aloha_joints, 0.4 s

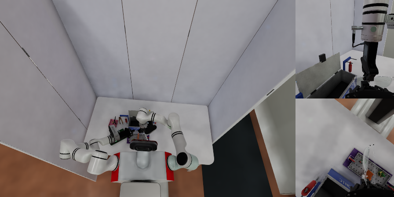R joints 88 106 -135 -61 -104 -86 37, 315 6 150, 0 0 -100, -55 84 0, 4. L joints -17 -69 160 94 147 -31 -195, 304 83 193, 46 -82 -34, -87 -49 1, 0. Camera -186 -14 1447, 54 -1 -84, 0 -100 1
[-0.291, -1.202, 2.787, 1.635, 2.561, -0.535, -3.403, 0.00, 1.532, 1.849, -2.354, -1.063, -1.808, -1.510, 0.645, 0.06]

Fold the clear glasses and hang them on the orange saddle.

[-0.427, -1.283, 2.855, 1.334, 2.583, -0.696, -3.543, 0.00, 1.532, 1.849, -2.354, -1.063, -1.808, -1.510, 0.645, 0.00]
